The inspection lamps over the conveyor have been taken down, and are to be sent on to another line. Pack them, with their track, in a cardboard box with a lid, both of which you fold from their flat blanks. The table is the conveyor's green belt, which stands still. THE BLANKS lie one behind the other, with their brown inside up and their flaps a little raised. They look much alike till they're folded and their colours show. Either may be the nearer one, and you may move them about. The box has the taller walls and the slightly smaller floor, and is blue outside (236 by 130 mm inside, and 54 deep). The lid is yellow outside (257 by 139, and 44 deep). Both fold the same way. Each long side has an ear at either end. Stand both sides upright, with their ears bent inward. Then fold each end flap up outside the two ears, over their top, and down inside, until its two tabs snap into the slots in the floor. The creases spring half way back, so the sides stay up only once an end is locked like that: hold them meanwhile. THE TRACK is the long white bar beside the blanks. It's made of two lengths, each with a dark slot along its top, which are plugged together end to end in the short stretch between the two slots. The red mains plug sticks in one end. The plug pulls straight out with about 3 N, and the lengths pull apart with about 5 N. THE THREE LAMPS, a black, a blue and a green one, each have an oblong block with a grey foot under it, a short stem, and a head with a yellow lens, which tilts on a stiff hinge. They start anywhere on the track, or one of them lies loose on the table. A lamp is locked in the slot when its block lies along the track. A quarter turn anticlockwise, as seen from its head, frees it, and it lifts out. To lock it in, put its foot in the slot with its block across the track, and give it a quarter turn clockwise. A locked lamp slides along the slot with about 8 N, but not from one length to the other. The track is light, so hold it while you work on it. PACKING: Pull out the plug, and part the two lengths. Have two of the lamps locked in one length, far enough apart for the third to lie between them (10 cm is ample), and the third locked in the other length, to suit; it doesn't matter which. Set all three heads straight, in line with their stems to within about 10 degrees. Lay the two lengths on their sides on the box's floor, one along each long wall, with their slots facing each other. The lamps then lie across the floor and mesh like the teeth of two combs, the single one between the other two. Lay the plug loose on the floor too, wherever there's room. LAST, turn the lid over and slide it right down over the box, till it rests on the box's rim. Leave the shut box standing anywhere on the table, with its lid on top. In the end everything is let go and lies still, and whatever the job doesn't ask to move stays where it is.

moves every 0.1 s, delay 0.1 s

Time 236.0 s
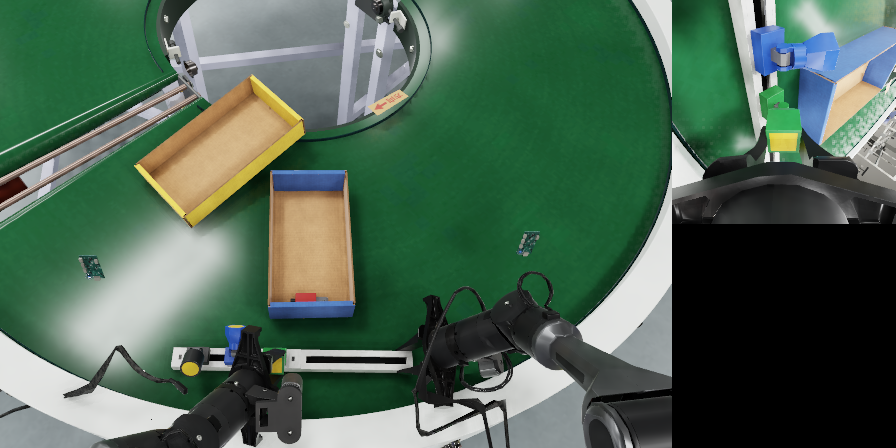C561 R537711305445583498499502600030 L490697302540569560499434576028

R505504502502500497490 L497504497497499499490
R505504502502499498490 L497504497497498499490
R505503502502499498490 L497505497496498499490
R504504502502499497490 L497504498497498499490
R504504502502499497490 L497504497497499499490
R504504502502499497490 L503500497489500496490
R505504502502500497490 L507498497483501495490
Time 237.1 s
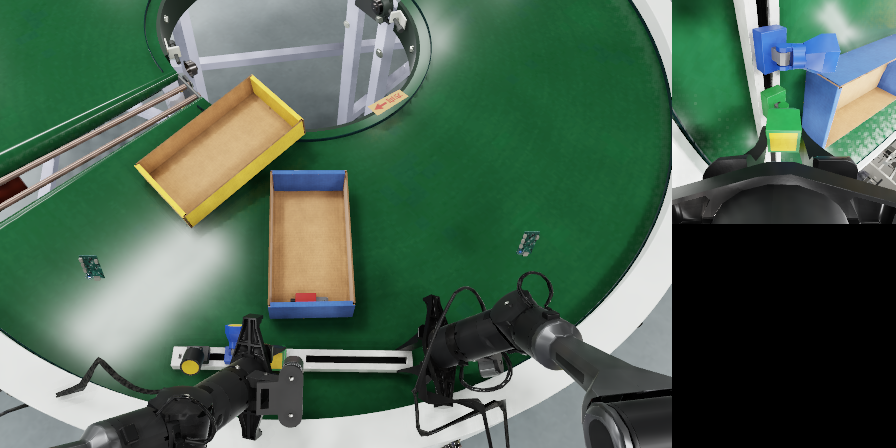C561 R537711305445583498499502600030 L490697303540578548499448585028

R505504502502499497490 L514488505492500490490
R505504502502499497490 L512488510490499491490
R505504502502499497490 L510488515487496492490
R504504502502499497490 L509489515484496493490
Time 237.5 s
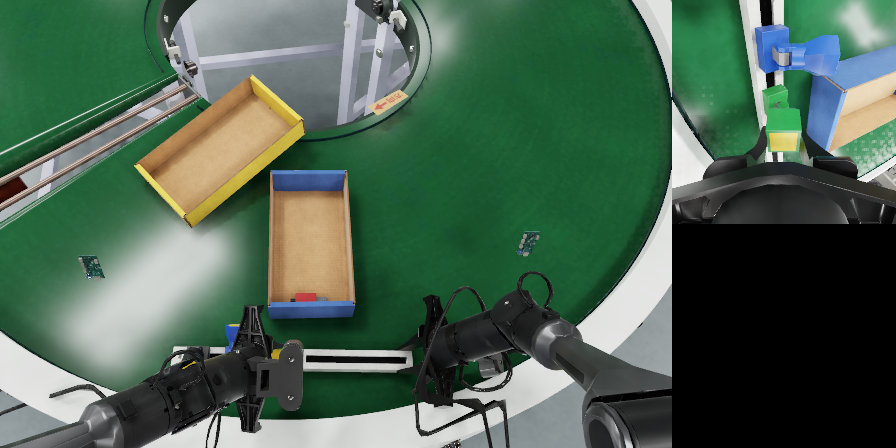C561 R537711305445583498499502600030 L490696304540584536499461592028

R504504502502499497490 L508490515482496493490
R505504502502499497490 L508491513481496493490
R505504502502499497490 L508492512481496493490
R505504502502499497490 L508492511480496493490
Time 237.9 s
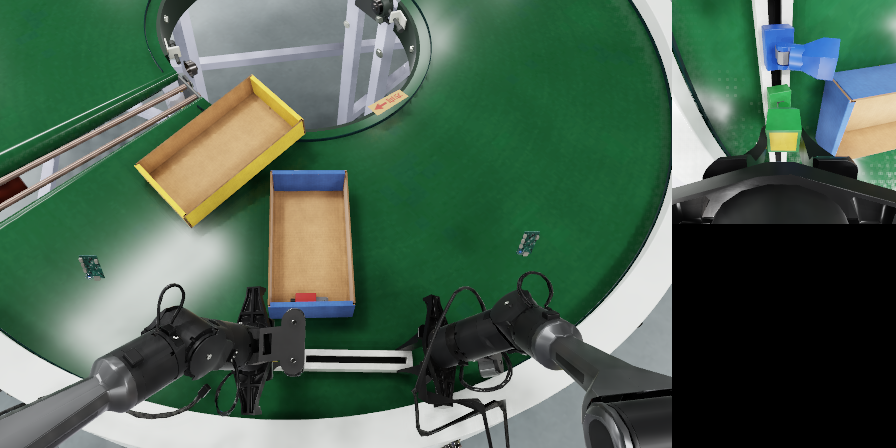C561 R537711305445583498499502600030 L490696305540591514499485599028

R505504502502499497490 L508493510480496493490
R505504502502499497490 L509492509487496493490
R505504502502499497490 L509492507494495493490
R505504502502499497490 L509492506499495493519
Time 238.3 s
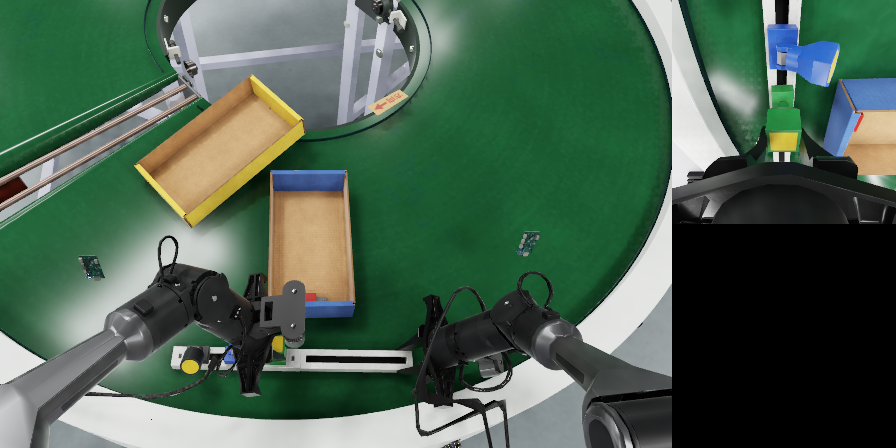C561 R537711305445583498499502600030 L490696306540592498499503600029

R504504502502499497490 L509492506500494493519
R504504502502499497490 L509492506501494493516
R505504502502499497490 L509491506501494493500
R505504502502499497490 L509491507501494493500
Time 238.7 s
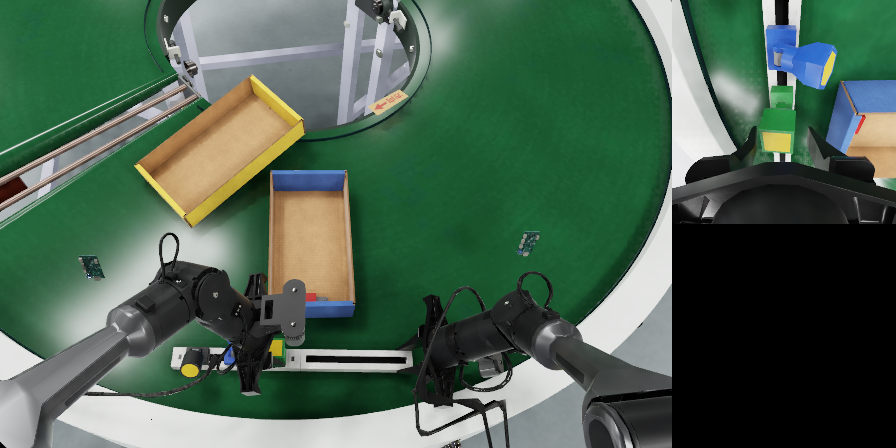C561 R537711305445583498499502600030 L490696306539592497500504600046

R505504502502499497490 L509491506501494493500
R505504502502499497490 L509491506501494493500
R505504502502499497490 L506481507501494492500
R505504502502499497490 L502472507501495492500
R505504502502499497490 L495464506505497492531
R505504502502499497490 L488460504509500491531
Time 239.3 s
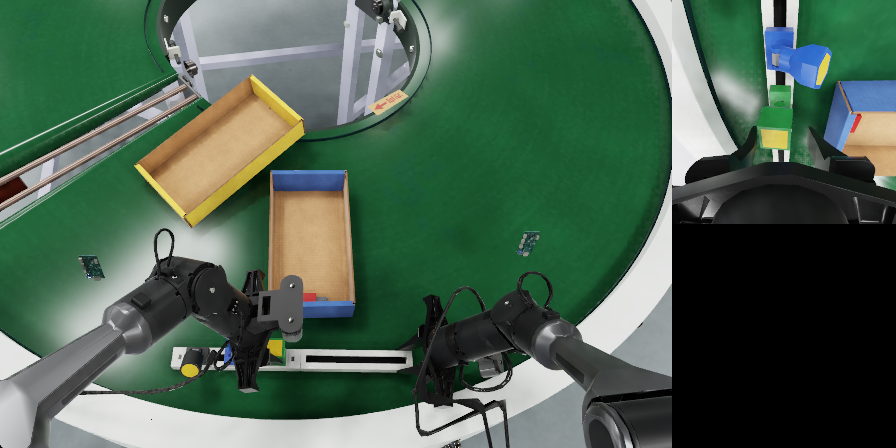C561 R537711305445583498499502600030 L487691307540592498500502600068

R504504502502499497490 L478471502508500494517
R504504501502499497490 L471484499505499497500
R505504502502499497490 L474494497502498498500
R505504502502499497490 L473498497501497499500
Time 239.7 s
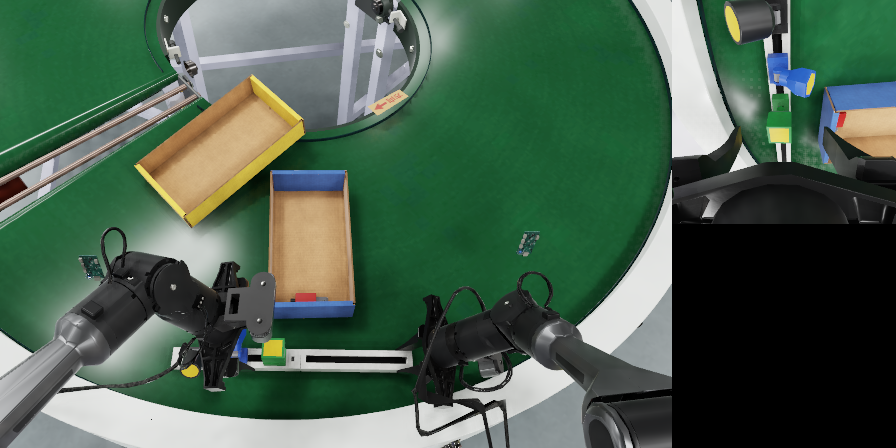C561 R537711305445583498499502600030 L477687306538593500504499600077

R505504502502499497490 L474498497501497498500
R505504502502499497490 L476498497501496498500
R505504502502499497490 L486497498501497497500
R505504502502499497490 L490498499500496497500
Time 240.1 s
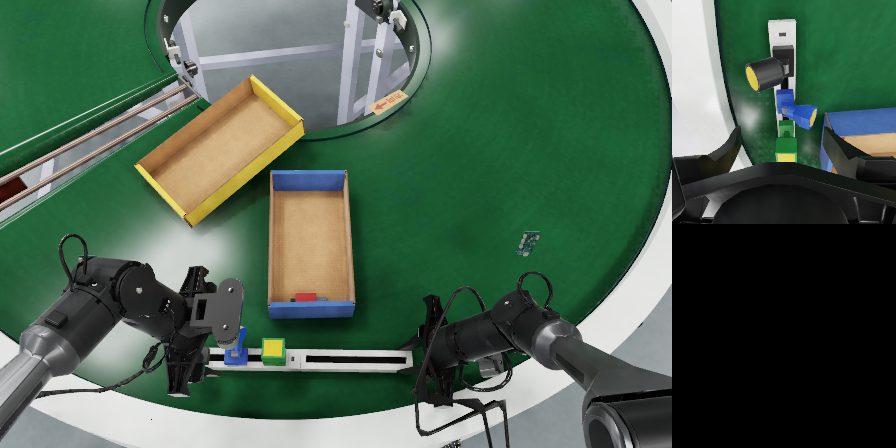C561 R537711305445583498499502600030 L467687304533594500504498600077

R505504502502499497490 L492499499500496496500
R505504502502499497490 L493500499500496496500
R505504502502499497490 L495500499500497496500
R504504501502499497490 L498500499500497496500
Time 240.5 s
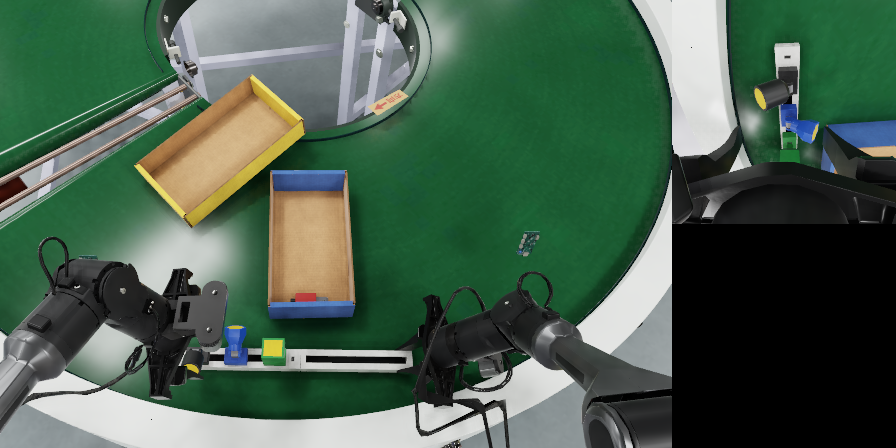C561 R537711305445583498499502600030 L462688303531595499504499600077

R504504502502499497490 L499500499500496495500
R505504502502499497490 L499500499500496495500
R505504502502500497490 L499500499500496495500
R505504502502499497490 L501500500500497495500
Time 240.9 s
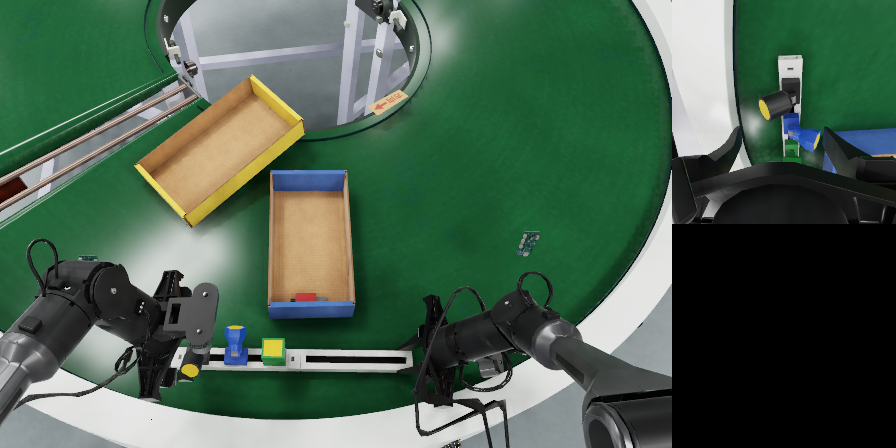C561 R537711305445583498499502600030 L459688303530595499504500600077

R505504502502499497490 L504499500500497495500
R505504502502499497490 L506499500500497495500
R505504502502499497490 L507499501501496494500
R505504502502499497490 L508498501501496494500
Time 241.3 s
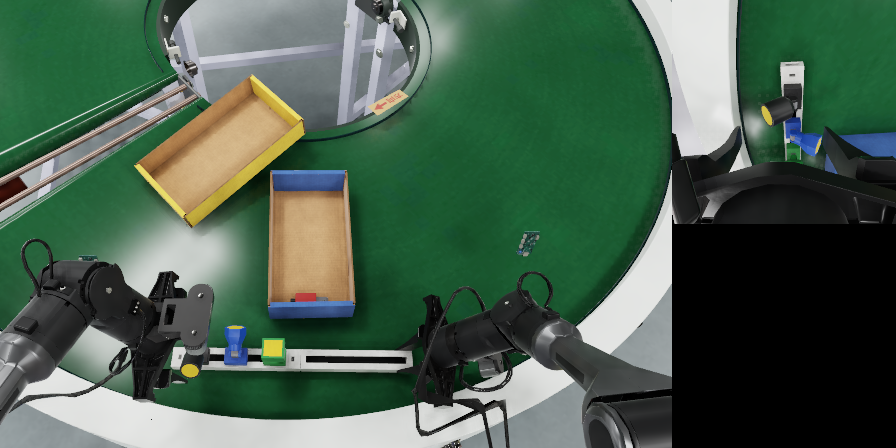C561 R537711305445583498499502600030 L458688302529596498504501600077

R505504501502499497490 L508498501501496494500
R504504501502499497490 L509499501501496494500
R504504501502499497490 L509499501501496494500
R505504502502499497490 L509499502501496494500
R505504502502500497490 L509499502501496494500
R505504502502499497490 L509499502501496494500
R505504502502499497490 L509499502501496494500
R505504502502499497490 L509499502501496494500
R505504502502499497490 L508498502501497495500
R505504502502499497490 L506498502501497496500
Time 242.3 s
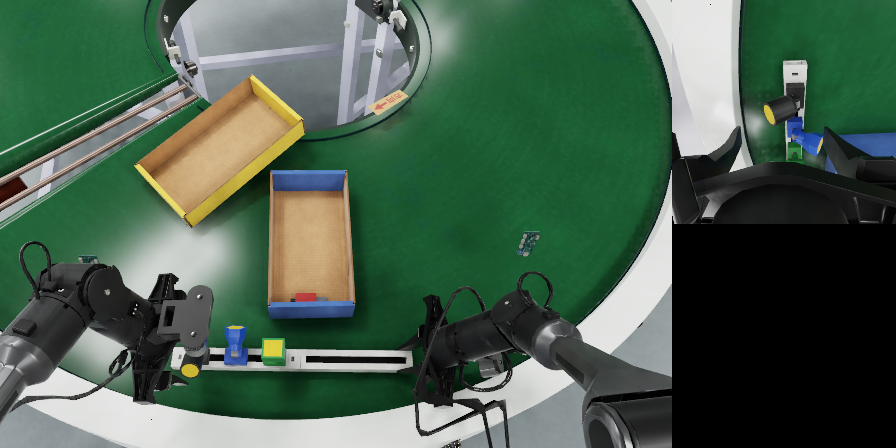C561 R537711305445583498499502600030 L459688302531595498502501600077

R505504501502499497490 L504499502501498497500
R504504502502499497490 L503499502
R504504502502499497490 L503499502
R505504502502499497490 L502499502
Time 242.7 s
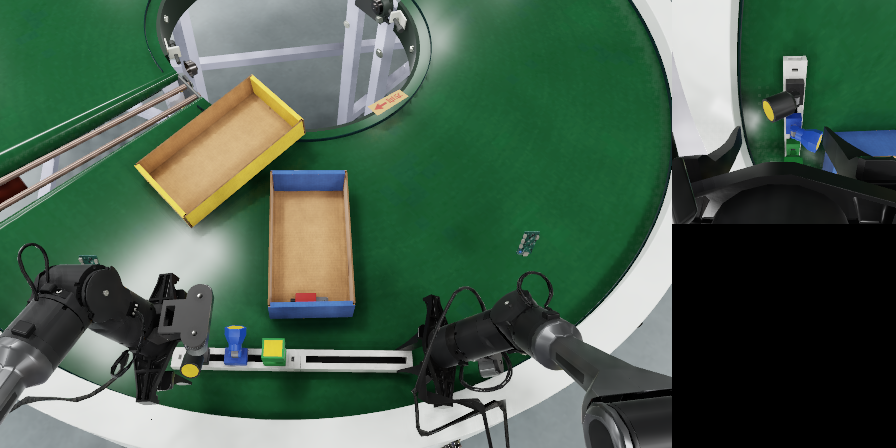C561 R537711305445583498499502600030 L459688302532595499502501600077

R505504502502499497490 L502499502
R505504502502499497490 L502499502
R505504502502499497490 L503499502
R505504502502499497490 L503499502
R505504502502499497490 L502500501
R505504502502499497490 L502500501
R504504502502499497490 L502500501
R504504501502499497490 L502499501
R505504502502499497490 L502499501
R503501503503499498490 L502508501
R501498504503499499490 L502517502
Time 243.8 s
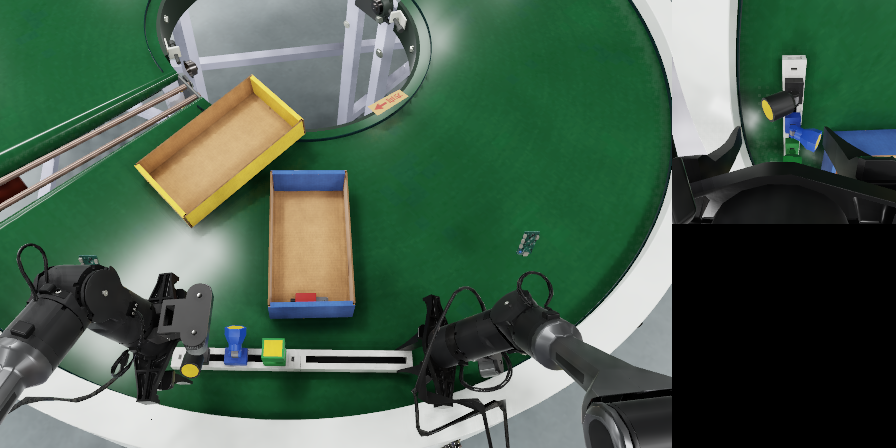C561 R537711305445583498499501600030 L459689302533594499501501600077

R501499504503499499490 L502525502
R502499504503499499490 L502529502
R502499504503499499490 L502531501
R502499504503499499490 L501531501499499499500
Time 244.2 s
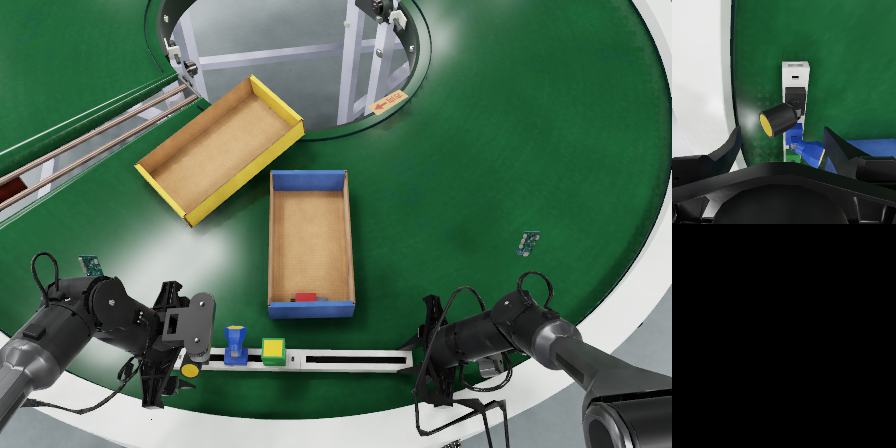C561 R537711305445583498499501600030 L460697302534594500501500600077

R499499491502491500490 L502517511502498499487
R496500479501482500490 L502504521506497499487
R497500480500484500490 L502498518505498499493
R497499482499487500490 L502492515504499499493
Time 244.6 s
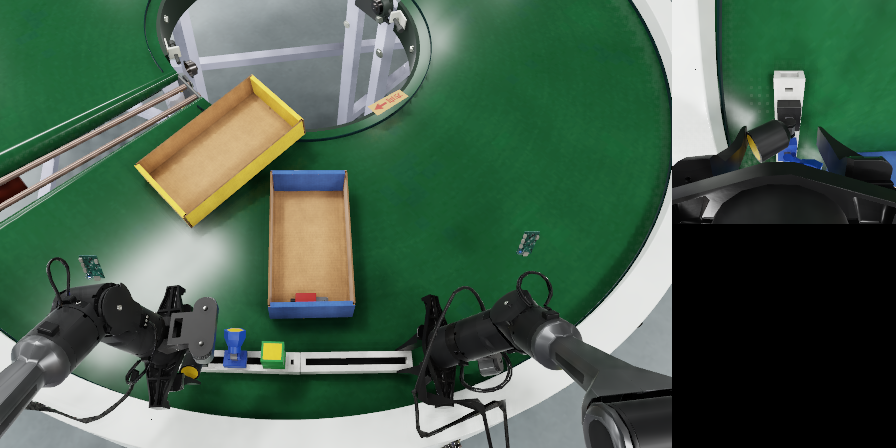C561 R537711305445583498497500600030 L460701303534594501500499600065

R497500482500487501490 L502486516504499499493
R497499482500486501490 L502483518504498499486
R497499482501486501490 L503481520504498499489
R497499482501485501490 L502486520505498499481
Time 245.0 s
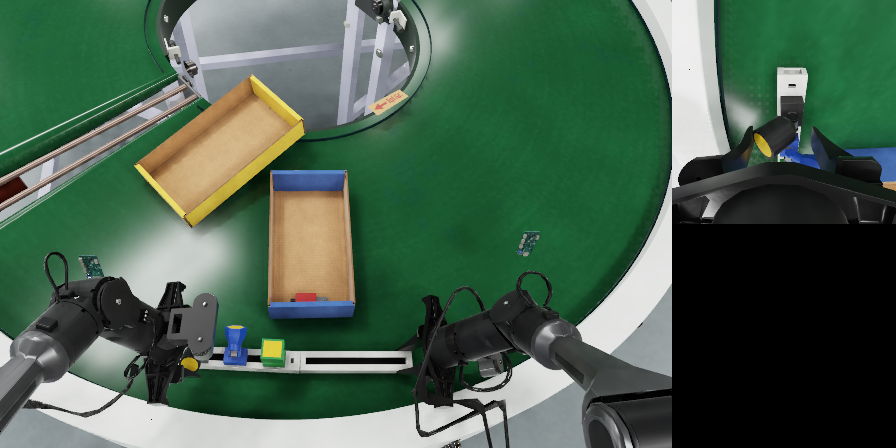C561 R537711305445583498498502600030 L460698304534594500501500600049

R497500482501485501490 L502491519505497499486
R498499485502486501490 L502495515511497499500
R498499488503488500490 L501496514517497499500
R499499491503490500490 L501496512522498499504
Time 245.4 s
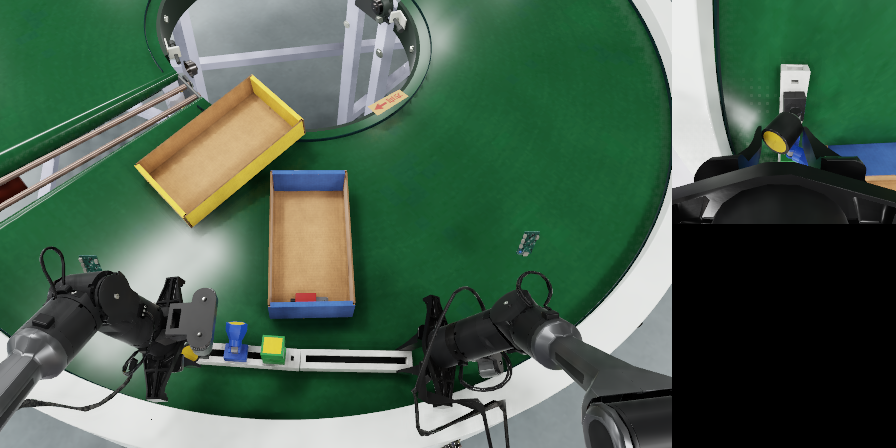C561 R537711305445583498500502600030 L460697305534594504501496600036

R500499494503491500490 L501496511523498499500
R500499494503491500490 L501497511517498499500
R500499496503493500490 L501498508517499500500
R501499499504495500490 L501498507518500500500
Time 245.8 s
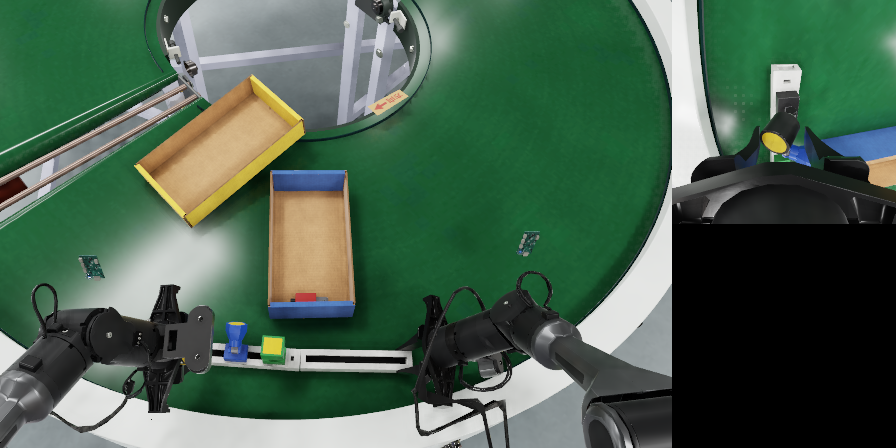C561 R537711305445583498499502600030 L460697305534592521499478598040

R501499499503495500490 L501497507515500500500
R501499501503497499490 L501497507516499500500
R501499503503500499490 L502496506518499499500
R501499503 L502497506515499499500
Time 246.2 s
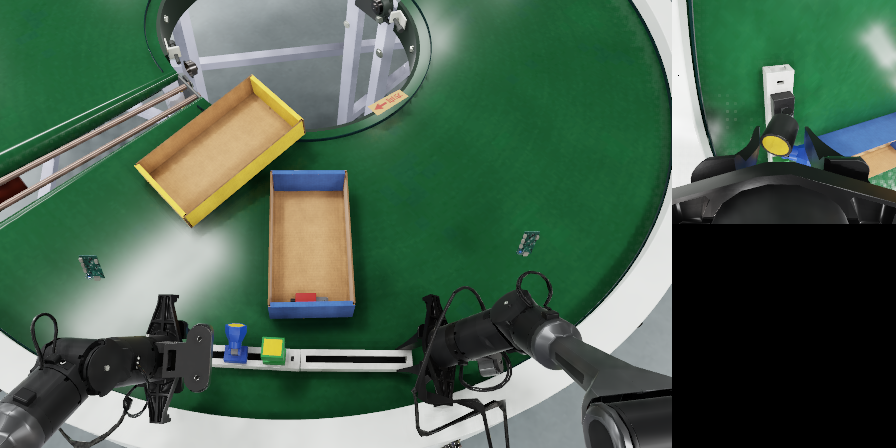C561 R537711305445584498499501600030 L460698304534588534500464593040

R502499503 L502496508510499499460
R502499503 L502495509507499500460
R502499503 L502495509505500500469
R501499503 L502495509505500500470
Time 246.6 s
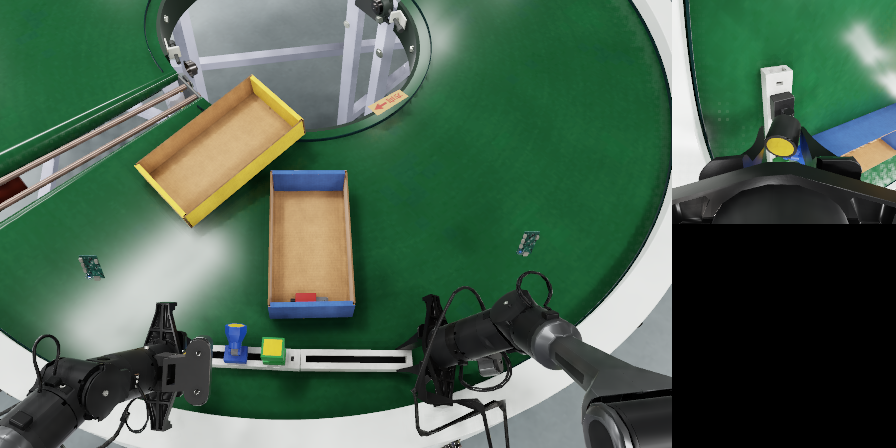C561 R537711305445584498499501600030 L459698303533586538500460591032

R501499503 L502495509505500500470
R501499502 L502495509505500499490
R502499502 L502495509505500499490
R502499502 L502495509505500500490
R501499502 L502496509504499500490
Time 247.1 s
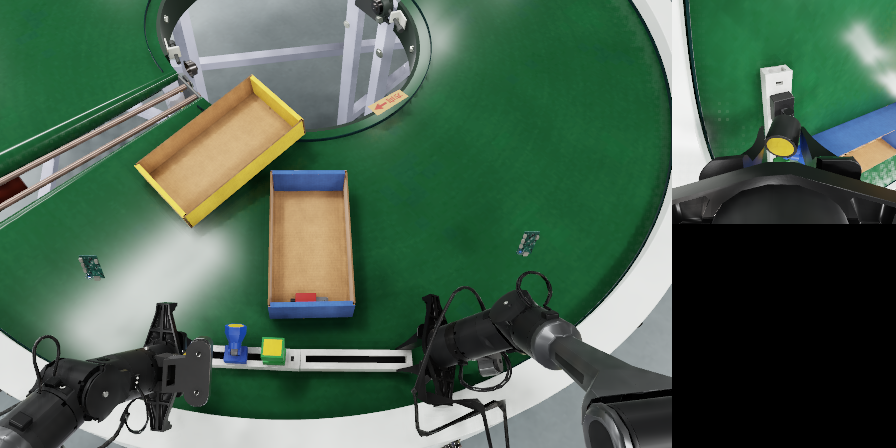C561 R537711306445584499498501600030 L459698303534586538501459591031

R501499502 L502495509504499499490
R502499502 L502495509505499499490
R502499502 L502495509505500500490
R501499502 L502495509505500500490
R501499502 L502495510504499499490
R502499502 L502496510504499499490
R502499502 L502495509505500500490
R502499502 L502495509505500500490
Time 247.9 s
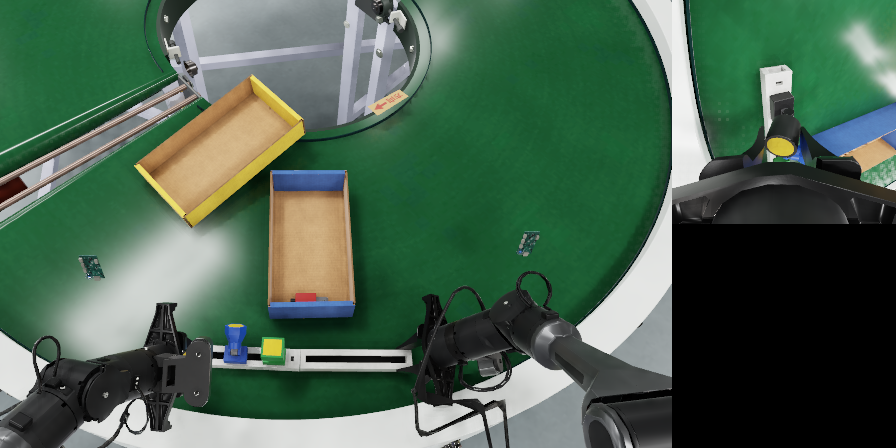C561 R537711306445584499498500600030 L459698303533586538501459591031

R502499502 L502495510504499499490
R501499502 L502496509504499499490
R501499502 L502495510504499499490
L502496510504499500490
L502496509504499500490
L502495509504499499490
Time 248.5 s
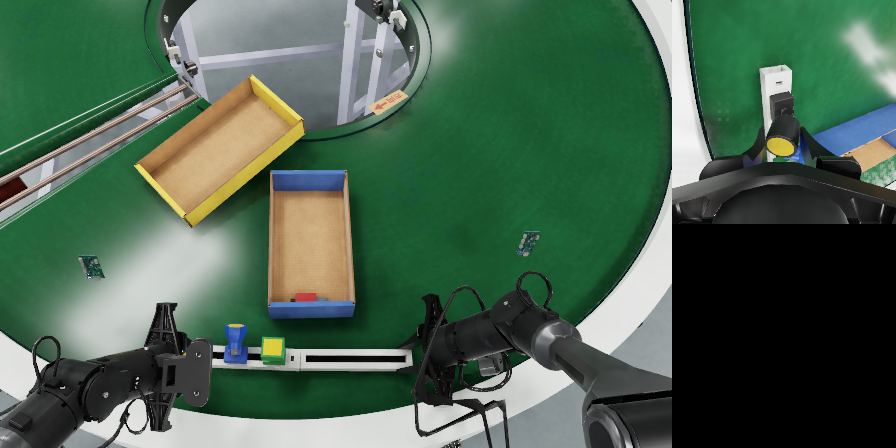C561 R537711306445584499498500600030 L459698303533586538500459591031

L502495510504500499490
L502496510505500500490
L502496509504500500490
L502496509504499499490
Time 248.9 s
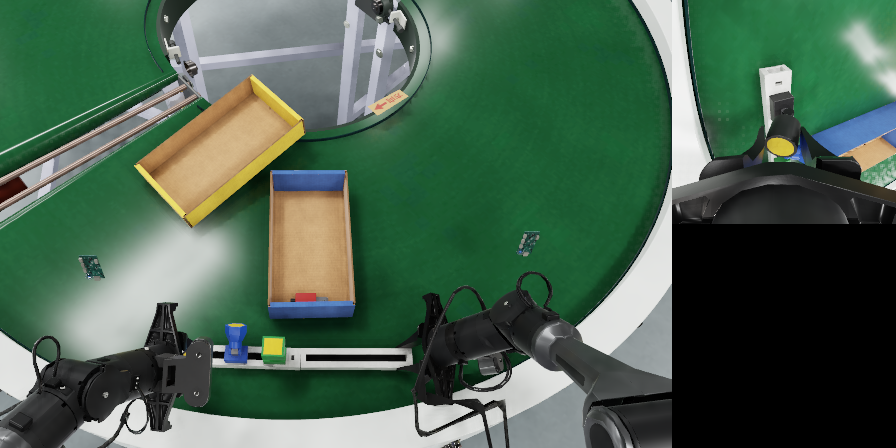C561 R537711306446584500498499600030 L460698303534586538501459591031

L501496510504499499490
L501496510504499500490
L502495509504499500490
L501496509497499500490
L501497509489499501490
